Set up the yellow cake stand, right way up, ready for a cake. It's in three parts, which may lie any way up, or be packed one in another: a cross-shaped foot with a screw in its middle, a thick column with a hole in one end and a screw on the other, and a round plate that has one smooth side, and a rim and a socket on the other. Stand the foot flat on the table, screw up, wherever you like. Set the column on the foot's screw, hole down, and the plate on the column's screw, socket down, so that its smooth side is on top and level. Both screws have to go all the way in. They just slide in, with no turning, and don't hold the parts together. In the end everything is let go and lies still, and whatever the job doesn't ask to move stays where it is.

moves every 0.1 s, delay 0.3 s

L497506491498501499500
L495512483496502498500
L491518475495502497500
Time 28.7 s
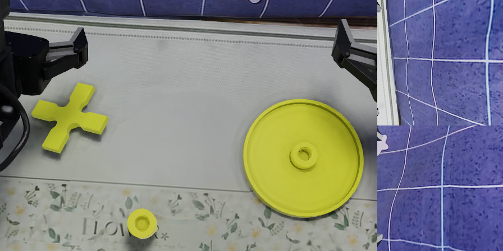C575 R564652331485524596599501515107e575653194 L454659329515559579598500481107e433654217

L490520471494503497500
L489519473495502498500e479492472
L489518474495502497500e478489471
L487521470494502497500
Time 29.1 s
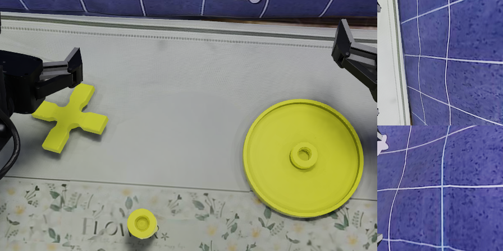C575 R564652331485524596599501515107e575653194 L453664322520563575597495478107e430653211

L488520472494502498500
L490520472494503497500
L490520471494503497500
L489521472494502498500
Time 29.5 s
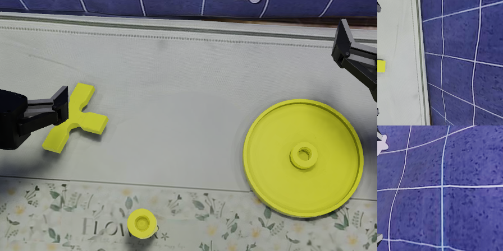C575 R564652331485524596599501515107e575653194 L449671311526567570596489475107e423650200

L491518475494502498500e484483478
L492515478495502498500e484484482
L491513482496501499500
L494512485497501498500
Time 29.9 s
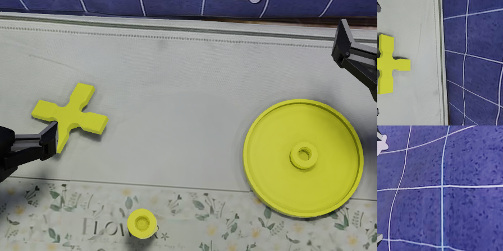C575 R564652331485524596599501515107e575653194 L446678301532571563594483472107e418645190

L495509489497501499500
L496507492
L497504494
L497505494499501499500
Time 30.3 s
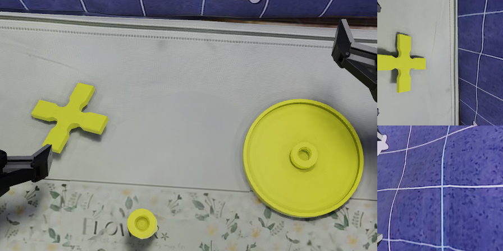C575 R564652331485524596599501515107e575653194 L443683294535573559593479471107e414640184

L497505493
L496505493498500500500
L497505493
L498504495499501499500
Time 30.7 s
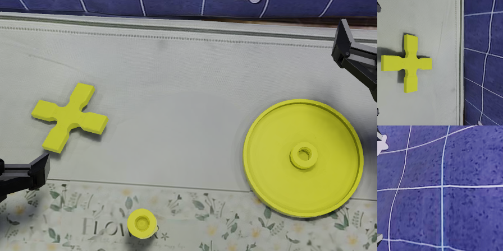C575 R564652331485524596599501515107e575653194 L442684292536573558593478470107e413639182

L498503496
L497502498
L498501500
hold
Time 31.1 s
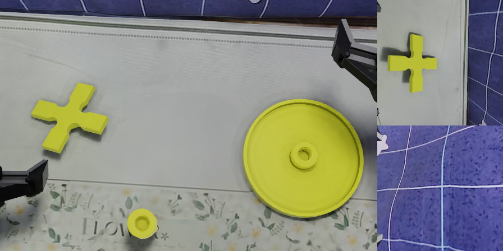C575 R564652331485524596599501515107e575653194 L442686290538574556592476470107e412638181

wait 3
L506510507500500500460
L512519514500500499460
L512514509500500499467
L510512509500500499487
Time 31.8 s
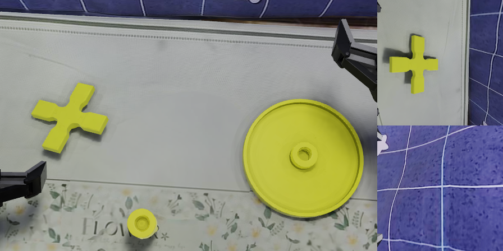C575 R564652331485524596599501515107e575653194 L441687290537574556592477470103e412638181

L510514511
L511515511
L509512509
L507508506
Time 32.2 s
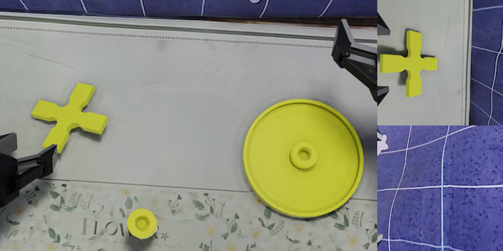C575 R564652331485524596599501515107e575653194 L445693294538574556592476470066e413640185

L505506505
L505505505
L505505505
L504505505
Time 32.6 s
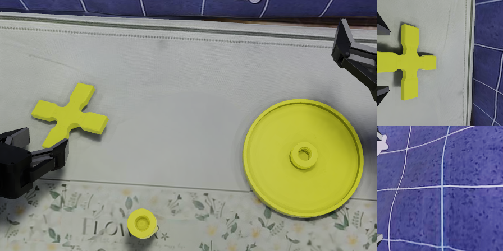C575 R564652331485524596599501515107e575653194 L448697297538574556592476470066e414642188

L504506505
L504505505
L504504503
L503501502500500499460
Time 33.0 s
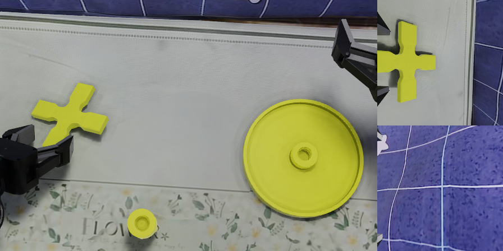C575 R564652331485524596599501515107e575653194 L449700299538574556592476470066e415643190

L502500500500500499460
L502500500500500499460
L501500500500499500465
L501500500500499500471
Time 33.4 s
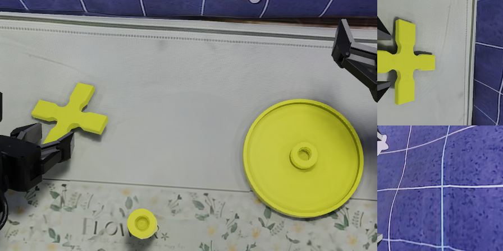C575 R564652331485524596599501515107e575653194 L450701300538574556592475470045e415644191

L501500500500500500471
L501500500500500500471
hold
hold
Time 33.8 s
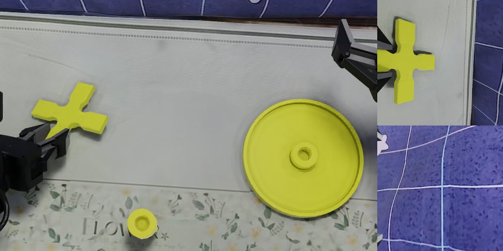C575 R564652331485524596599501515107e575653194 L450701300538574556592475470030e416644191

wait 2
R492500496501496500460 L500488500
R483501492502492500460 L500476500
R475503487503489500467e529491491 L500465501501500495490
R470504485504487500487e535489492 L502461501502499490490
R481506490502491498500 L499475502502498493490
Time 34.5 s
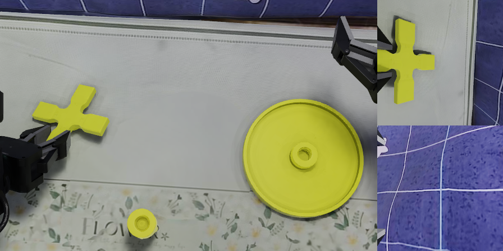C575 R562652330482522596598501519089e577652193 L450698299538574555592475470030e416644191

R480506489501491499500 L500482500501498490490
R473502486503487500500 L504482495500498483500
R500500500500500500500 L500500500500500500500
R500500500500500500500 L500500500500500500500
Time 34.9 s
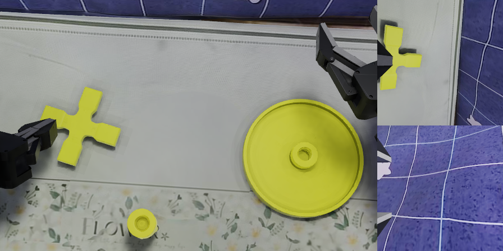C575 R552652326468518593594500533067e585649190 L452686299546569556589464471000e417645191

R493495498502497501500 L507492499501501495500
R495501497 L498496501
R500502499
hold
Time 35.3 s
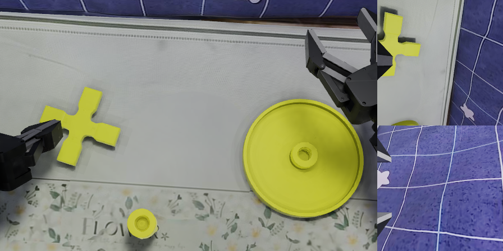C575 R548652324462516591592499539067e587649190 L454684298552565556585456471000e418645190

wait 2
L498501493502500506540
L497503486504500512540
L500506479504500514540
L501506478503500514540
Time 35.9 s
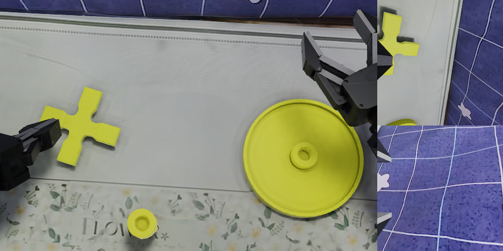C575 R547652324461515591592499540067e587649189 L453683298551564557586457471005e419645188

L503504485501501508540
L502503488502501507540
L499503489503500509537
L502504486501501508524
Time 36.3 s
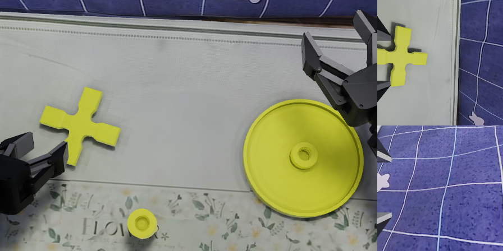C575 R547652324461516591592499540067e587649189 L452685292538569562592476470061e418640179

L502503491501501506511
L501502493501501505500
L501502492501500505500
L501502492502500505500
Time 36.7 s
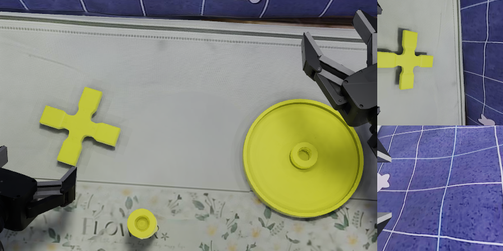C575 R547652324461516591592499540067e587649189 L451686288530570564594488470106e417636174

L502503492501501505500
L501503492500501505500
L501501495
L502501498
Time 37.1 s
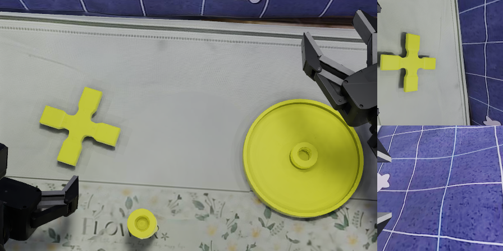C575 R547652324461516591592499540067e587649189 L450686285524571567595496470107e417634171

hold
hold
hold
hold
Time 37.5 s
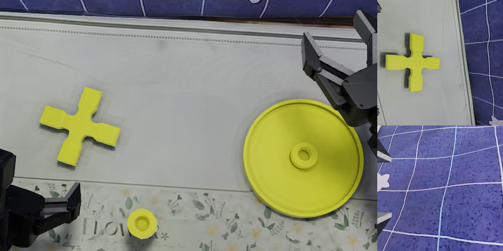C575 R547652324461516591592499540067e587649189 L451687284522571567595499469107e416633169

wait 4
L501508505501500500460
L503516510501500500460
L506524513500500499468
L506524515500500499488
L505519512
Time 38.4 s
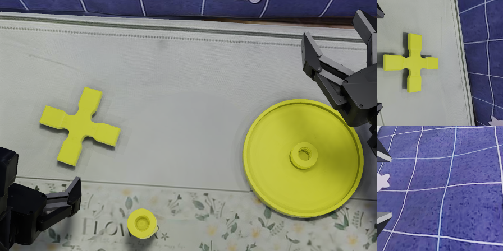C575 R547652324461516591592499540067e587649189 L451689285522571567595499469088e416634171

L504515510
L504513510
L504511508
L503508507
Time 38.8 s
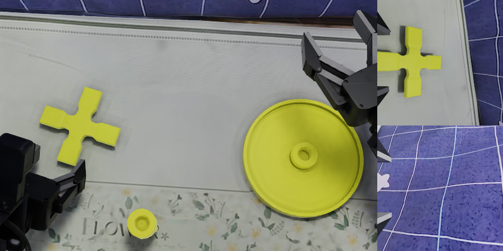C575 R547652324461516591592499540067e587649189 L453697290523571567595499469067e417638176

L502505504
L502504504
L502505505
L502505505
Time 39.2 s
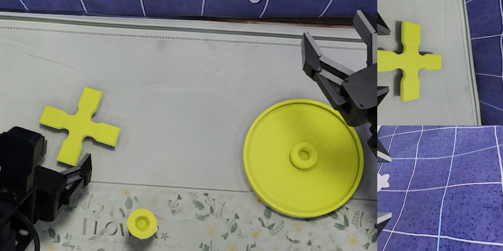C575 R547652324461516591592499540067e587649189 L454701293523571567595499469067e418640179

L502505505
L502505505
L502503503500500500460
L502501501500500500460
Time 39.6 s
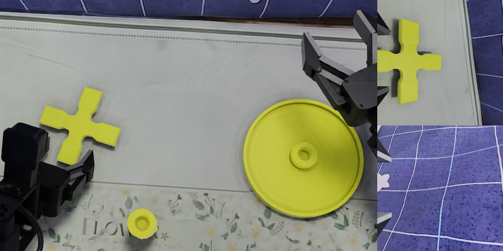C575 R547652324461516591592499540067e587649189 L455703295523571567595499469067e418642181

L501501500500500500460
L500501500500500500464
L500501499500500499471
L500501499500500499471
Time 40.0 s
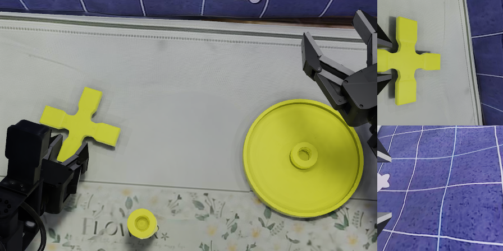C575 R547652324461516591592499540067e587649189 L455704296523571567595499469033e419642182

L500501499500500500471
hold
hold
hold
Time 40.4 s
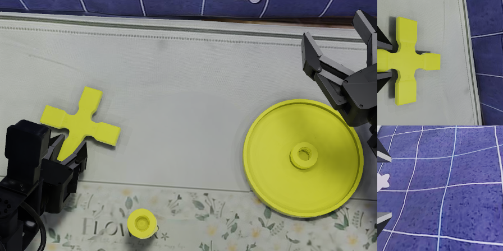C575 R547652324461516591592499540067e587649189 L455704296523570567595499469030e419642182

hold
R493501498501496500500 L500488500
R486503495502492501500 L500477500
R480505494502490501500 L501465502501500495490
R477505493502489501500e513497508 L502462502500500491490
R476504492502488501500e513498510 L501469503499499486490
R477505492503487501500 L502477504500499483490
R476505493503487502500 L500483504499499483490
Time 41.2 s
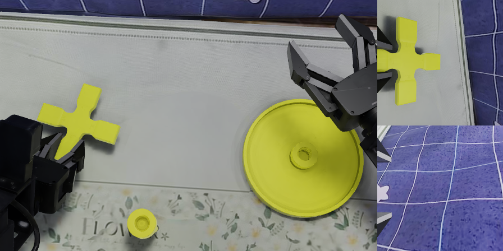C575 R541653322451513586587499550067e589648190 L456695295527570566595494469030e419642181

R477506493502488502500 L500486503499499482490
R476505493503488501500 L500486504499498482490
R476505493503488501500 L500486504499498482490
R476505493503488501500 L500486504499499482490
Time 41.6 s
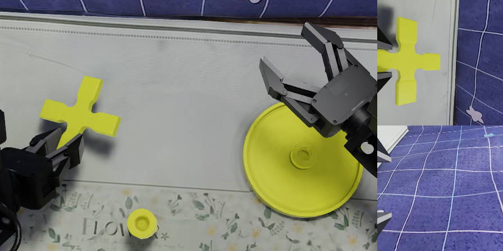C575 R531655318435508576576499565067e593648194 L458687295543564563590469469030e421643180

R476504493503487502500 L500486504499499483490
R477505493503487501500 L501486504499499482490
R477505493503488501500 L501486503499499482490
R476504493503488502500 L500487503498499482490e497502506
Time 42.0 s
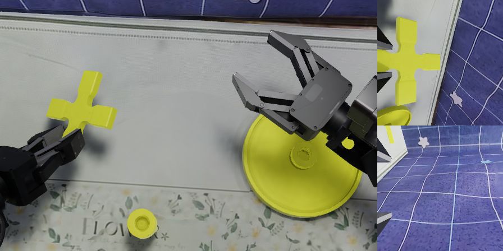C575 R521657315423504563563497577067e593649199 L460682295559553562579445472030e424644181

R475504493503488502500 L501486504499499482490e496501506
R476503494503488502500 L500487503499499483490
R476503493503488501500 L502486503499499482490
R475504494503488501500 L502486503498500482490
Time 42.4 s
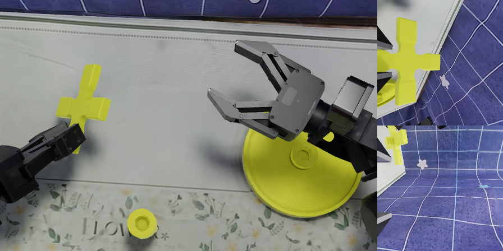C575 R511660312412500548548495588067e591650206 L462677295571537560561425475030e425646183

R475504493503488502500 L502486503498500482490e497502507
R475504493503488502500 L501486504499499482490e496501505
R475503493503487502500 L502488502499499482490
R476503494503488502500e490499527 L503487502499500482490
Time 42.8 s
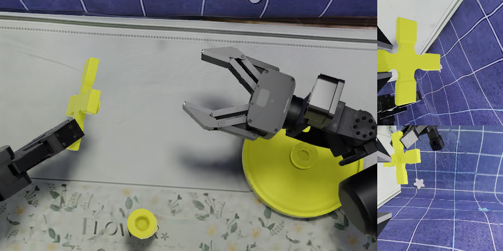C575 R501662309405496532532492594067e588652214 L463672295578520559539410479030e426647186

R476503495503489502500e490498527 L503487502498500481490
R485502496502492500500 L501491503499500489490
R489500498501495500500 L502492503500499489490e494498501
R489500497501494501500 L503487502500499484490e494498502
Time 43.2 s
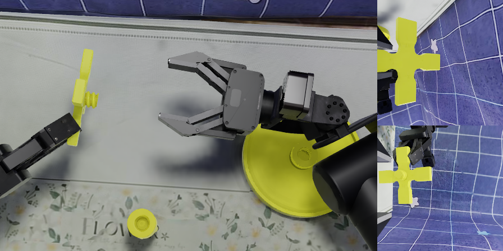C575 R492664306401493515515489598067e583652223 L464667295580501560514402483030e426648187

R491500498501496501500 L504490499497501482490
R496498501e504497509 L503489500498501482490
Re508496507 L502492502499500490490
L502493502499500491490
